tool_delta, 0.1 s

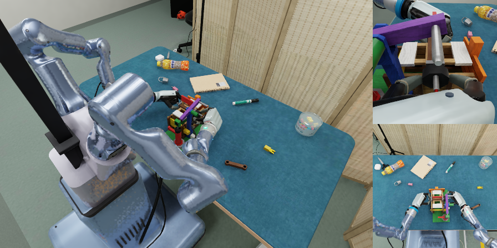R 53 678 680, -66 43 62, 67 -2 74, 40, tips -6 67 134, -4 129 142, -12 86 85, -30 85 81, -49 91 78. L -30 708 753, 66 51 -56, 65 0 76, 0, tips -8 84 129, -6 110 137, 5 86 86, 23 87 81, 41 93 79. Camera 780, 0 73 68, 100 0 0

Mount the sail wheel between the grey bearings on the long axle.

R502497505502502501460t500499500i500500500m500500500 L499496503502499500500t500500500i500499500r500500500
